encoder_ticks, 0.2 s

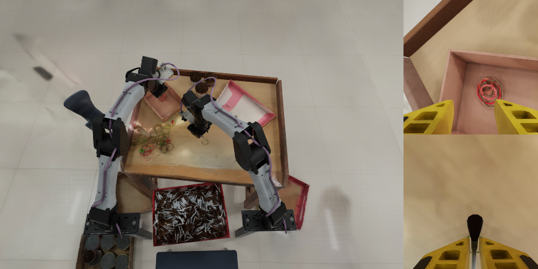R joints 36 131 111 -66 0 -11, 372 -39 49, 6 4 -100, 73 -69 1, 8. L joints -15 140 129 -43 0 30, 592 146 107, 57 -16 -81, -62 -73 -29, 35. Camera -107 -20 970, 46 -3 -89, -2 -100 2
2458,3539,3310,1299,2048,1926,8,1873,3637,3518,1557,2049,2389,35

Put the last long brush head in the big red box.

2458,3505,3311,1287,2047,1927,0,1873,3637,3518,1557,2049,2389,34
